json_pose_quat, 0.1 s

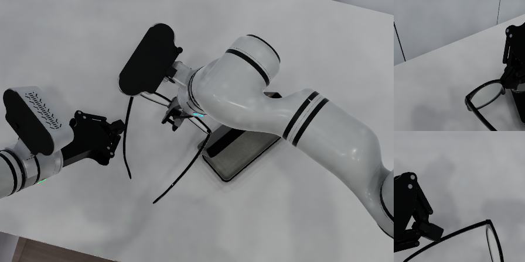R 398 104 151, 18 28 -94, 92 -37 7, 4. L 349 187 144, 58 -50 -65, -66 -75 -2, 0. Camera 96 19 1034, 29 5 -96, 17 -99 0
{"right": {"position": [0.398, 0.104, 0.151], "rotation": [0.066, -0.814, -0.556, -0.158], "gripper": 0.004}, "left": {"position": [0.349, 0.187, 0.144], "rotation": [0.140, 0.847, -0.326, 0.395], "gripper": 0.000}}

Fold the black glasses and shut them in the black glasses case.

{"right": {"gripper": 0.000}, "left": {"position": [0.355, 0.154, 0.147], "rotation": [0.141, 0.845, -0.329, 0.397]}}
